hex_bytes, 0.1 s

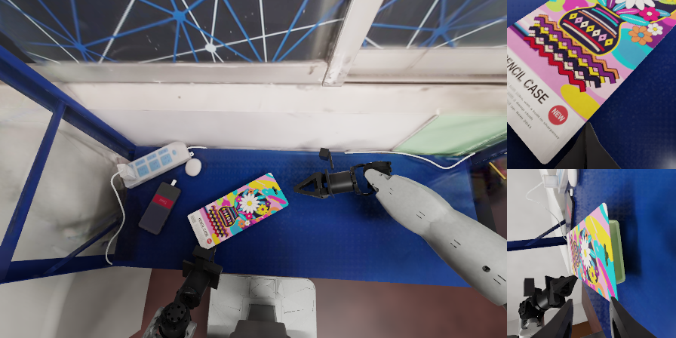R 102 694 149, -94 34 -8, 34 94 3, 30. L -148 741 -19, 25 66 70, 95 -1 -32, 0. Camera 776, -4 96 29, 100 4 0

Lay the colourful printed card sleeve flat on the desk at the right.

800800800800800800AE883479F83F80B80280BFFF
